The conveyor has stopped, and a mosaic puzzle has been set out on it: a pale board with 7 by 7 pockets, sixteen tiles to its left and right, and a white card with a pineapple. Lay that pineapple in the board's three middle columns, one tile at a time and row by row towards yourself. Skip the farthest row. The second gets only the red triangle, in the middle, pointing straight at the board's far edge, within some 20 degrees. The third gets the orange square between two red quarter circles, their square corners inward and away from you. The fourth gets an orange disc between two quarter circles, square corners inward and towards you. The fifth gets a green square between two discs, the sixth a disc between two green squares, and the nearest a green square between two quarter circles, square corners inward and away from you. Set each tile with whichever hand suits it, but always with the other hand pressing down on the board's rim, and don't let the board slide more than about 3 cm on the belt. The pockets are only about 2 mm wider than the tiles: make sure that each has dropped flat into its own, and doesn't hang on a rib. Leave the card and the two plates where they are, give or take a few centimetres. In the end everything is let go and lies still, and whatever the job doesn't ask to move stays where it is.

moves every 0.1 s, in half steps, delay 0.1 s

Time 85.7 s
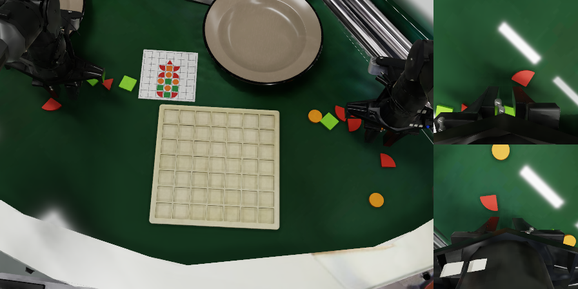C568 R585710334496599485401498514018 L445711354501600493401501512017

R499508510 L503508492
R499508510 L503508492
R499508510 L503508492
R499508510 L503508492
R502508512 L503508494
R502506512 L503508494
R502504512 L501508494
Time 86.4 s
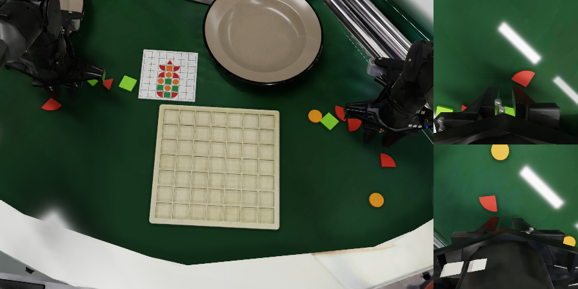C568 R584710334496599485401498513018 L445711354501600493401501512017

R501504510 L501508494
R501504510 L503508494
R501504510 L501508494
R502504512 L501508494
R502502512 L503508494
R501502508 L503506494
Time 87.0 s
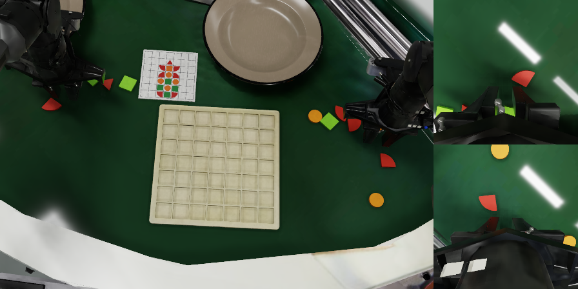C568 R584711334496599485401498513018 L445711354501600493401501513017

R501502508 L501508494
R501502508 L501508494
R501500508 L503508494
R501500508 L503506494
R501500508 L501508494
R501502508 L501508494
R501502508 L501508494
R501500506 L501508494
R501500506 L501508494
R501500506 L501506496
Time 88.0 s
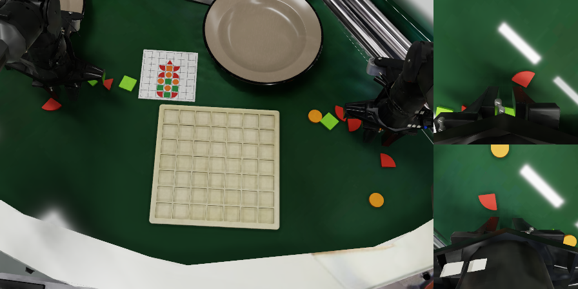C568 R584711334497599485401498513018 L445711354501600493401501513017

R501500506 L501504496
R501500506
R501500506
R501510506 L502510500498500500500
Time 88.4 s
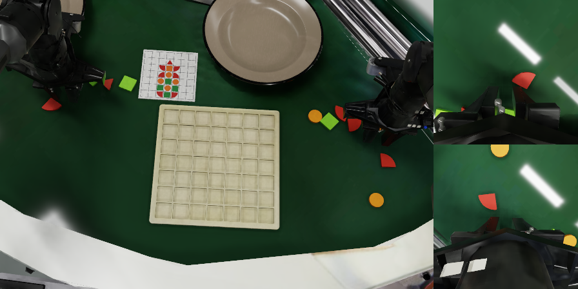C568 R584711334497599486401498513018 L446712354500600492401501513017

R501516506500500500500 L502516502
R501520504 L502520502496500501500
R500520502498500500500 L500520502
R500514502 L500512502
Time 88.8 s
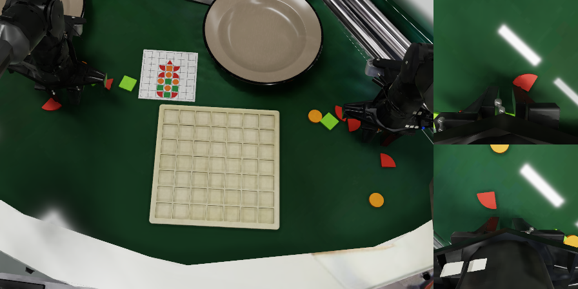C568 R585714335497599486401499513018 L446714354500600491401501513017

R501510506 L501508508
R501508510 L502506512
R502506514 L502506516
R502500514 L502504512
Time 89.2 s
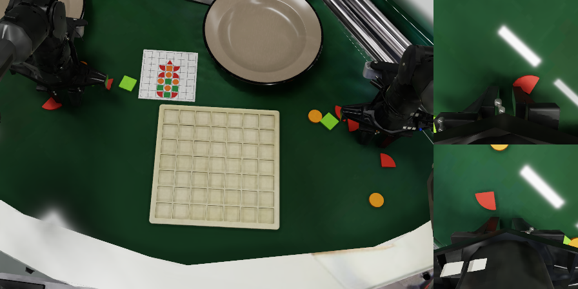C568 R585716335496599485401499513018 L446716354500600491401501513017

R502496512 L501504506
R501496506 L500504502
R501496506 L500504502
R501496504 L500504502
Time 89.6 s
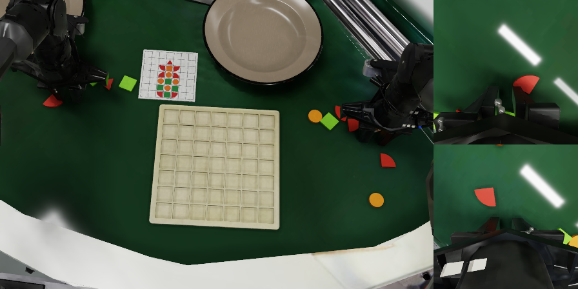C568 R585716336497599485401499513018 L446716356500600491401501513017

R501496504 L500504502
R501496504 L500504500
R501496504 L500504500
R501496504 L500504500
R501496504 L500504500
R500498502 L500504500
R500498502 L500504498
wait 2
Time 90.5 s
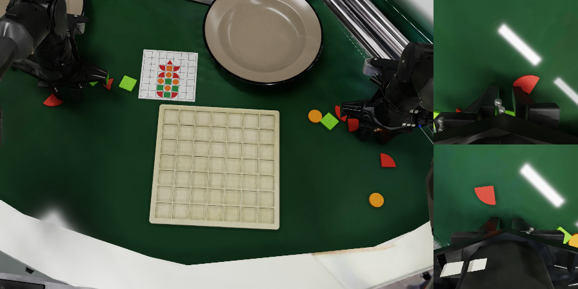C568 R585716337497599486401499513018 L446716356500600491401501513017

hold
R503500504498504500500 L499506504498494500500
R505502509498510500500 L497510510498488500500
R508502515502518500500 L495508521502478500500
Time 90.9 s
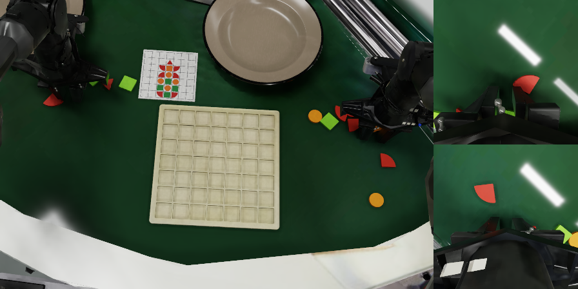C568 R585716338497599486401499513018 L446716356500600491401501513017

R511500519504524499500 L492508527506472499500
R513500524504526499500 L490506532504468499500
R516498528504528499500 L488506534504466499500
R515498520502522502500 L489506526502474500500
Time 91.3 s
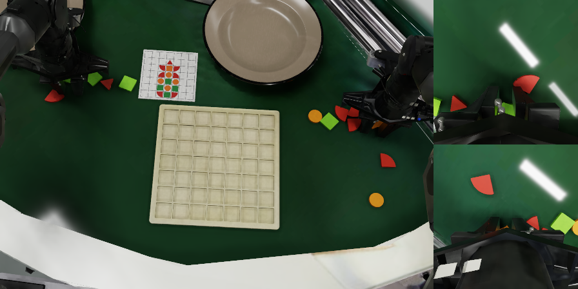C568 R586716342497599488402499522018 L446716360500600492400500500017

R511500509500516502500 L490506515502484498500
R506490497502508502500 L494496501502494498500
R501480490502506502500 L495486495
R492468471500504502500 L501478474502498498500
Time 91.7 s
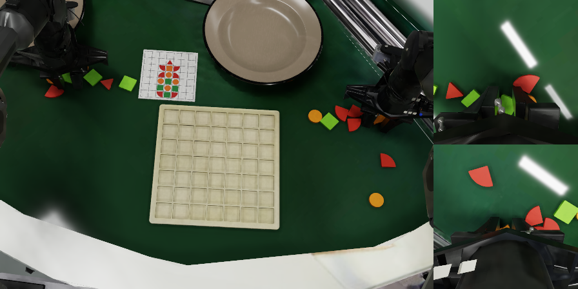C568 R587716343496599489404500527018 L445716362501600493400500493017

R482460454500502502500 L506466451500502498500
R481468434496500503500 L503468429496504499500
R483480420494496501500 L498470422496506499500
R487490421492494501500 L496476426496508499500
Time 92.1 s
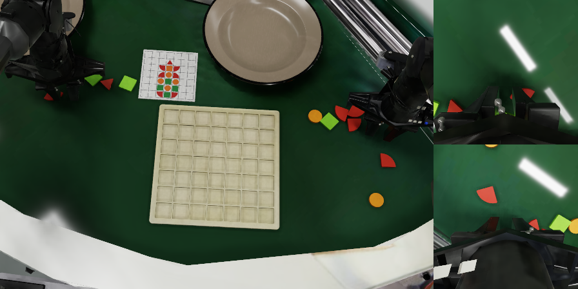C568 R586711336496599487404500527018 L445714353500599490400499494017

R490496423494492503500 L494480426496508499500
R492498422494492503500 L494484422496508499500
R492502424494492503500 L494486424496508499500
R492506422492492503500 L493490420494508499500
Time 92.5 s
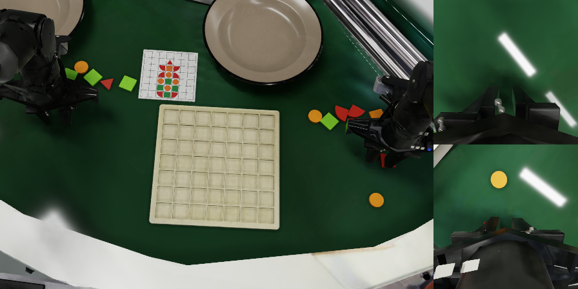C568 R584709322496598483403500523018 L443712340499599486400499499017

R491510418490490503500 L493494418492508499500
R491514420490492503500 L493498420492508499500
R493516418490492501500 L493500418492508499500
R493520414488492502500 L493504416492508497500
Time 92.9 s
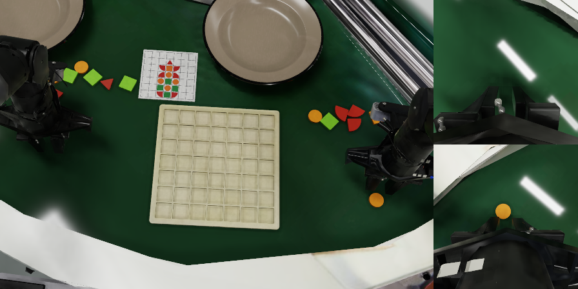C568 R582709310495598479402499517018 L441711327498598482400499504017

R493522416486492504500 L493504418490508497500
R496524440490494503500 L493508416490510499500
R497528464492498501500 L494510412488510500500
R499528478 L495512414488508500500
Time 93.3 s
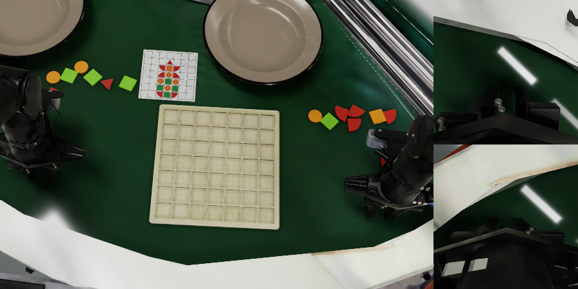C568 R581711300495597475401499513018 L440712314497598478401500510017

R500530484 L496518438490506499500
R500532484494500501500 L497526460494502499500
R500532486490500501500 L499526480
R500528488488500502500 L502526488
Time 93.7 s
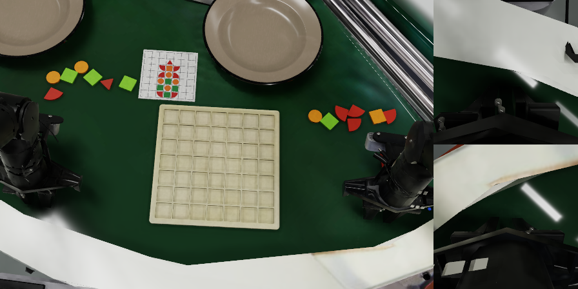C568 R581713300496597477401499513018 L439714306496597476401500514017

R503522504488500502500 L503520492492498499500
R505516522492502501500 L501518492486498500500
R506512533492502501500 L503514506488498500500
R506510531492502501500 L507512523490496501500
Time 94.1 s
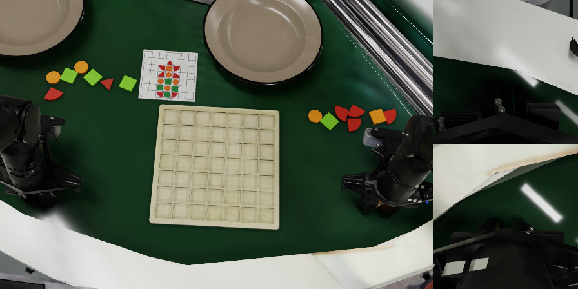C568 R582715303496597476401499513018 L439716306496597476401500515017

R506510531490502501500 L509512537494496501500
R506508529490502501500 L508510545496494499500
R500500500500500500500 L500500500500500500500
R500500500 L500500500
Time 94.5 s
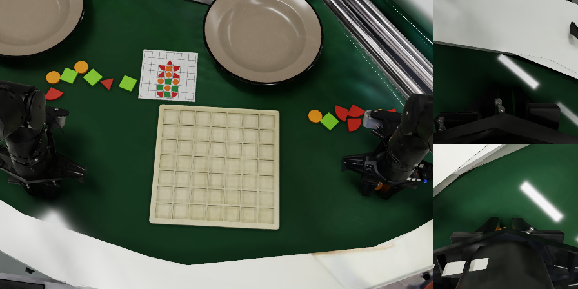C568 R583715311496597476401499513018 L440716311496597474401500516017

R499502496 L499502490
R499506496 L497502490
R499506496 L497502490
R499500496498500500500 L499494492500498500500
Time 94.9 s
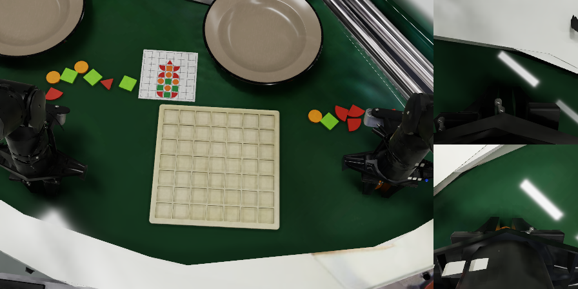C568 R583715311496597477401499513018 L440716311496597475401500516017

R499490494502500500500 L499486492504498499500
R499486494504500499500 L497482490504498499500
R499484494 L496484488504498499500
R501490490502500500500 L496488488502498500500
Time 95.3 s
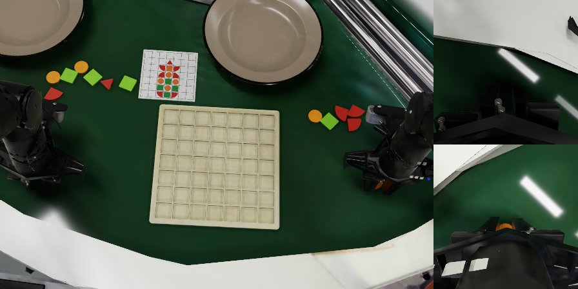C568 R583712312496598480401499512018 L440713312497598480401501516017

R500494486 L496490486500498500500
R498500486 L496496486
R498506486 L496500486
R498508484 L496502486
